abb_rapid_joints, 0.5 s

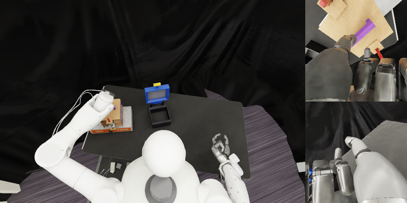R joints -43 -37 110 112 87 -13 -29, 348 -407 191, 91 -34 26, -37 -92 10, 22, tips -40 -82 201, -38 -112 199, -23 -72 106, -6 -78 95, 15 -80 89. L joints 124 -59 -31 98 -87 44 -25, 509 327 283, -3 31 -95, 100 10 0, 31, tips -46 78 199, -43 120 199, -18 76 104, 0 81 93, 21 83 87. Camera 10 32 1243, 48 1 -88, 2 -100 0
T_ROB_R: MoveAbsJ [-42.9,-36.7,109.6,111.8,86.9,-13.3,-29.1], vmax, fine, tool0;
T_ROB_R: g_MoveTo 22.2;
T_ROB_R: Set_thumb [-40.3,-82.4,201.3];
T_ROB_R: Set_index [-38.4,-112.3,198.9];
T_ROB_R: Set_middle [-23.3,-71.9,106.0];
T_ROB_R: Set_ring [-5.5,-77.6,94.7];
T_ROB_R: Set_little [15.2,-79.8,88.6];
T_ROB_L: MoveAbsJ [124.4,-59.2,-30.5,97.7,-86.5,44.1,-25.0], vmax, fine, tool0;
T_ROB_L: g_MoveTo 31.3;
T_ROB_L: Set_thumb [-45.7,78.2,198.7];
T_ROB_L: Set_index [-43.1,120.1,199.2];
T_ROB_L: Set_middle [-18.2,76.0,103.9];
T_ROB_L: Set_ring [-0.2,81.3,92.9];
T_ROB_L: Set_little [20.5,83.0,86.7];

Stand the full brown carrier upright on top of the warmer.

T_ROB_R: g_MoveTo 24.3;
T_ROB_R: Set_thumb [-40.0,-83.3,200.9];
T_ROB_R: Set_index [-38.3,-112.2,198.8];
T_ROB_L: MoveAbsJ [134.7,-63.9,-36.5,97.2,-91.8,47.1,-14.8], vmax, fine, tool0;
T_ROB_L: g_MoveTo 34.2;
T_ROB_L: Set_little [20.6,82.9,86.8];
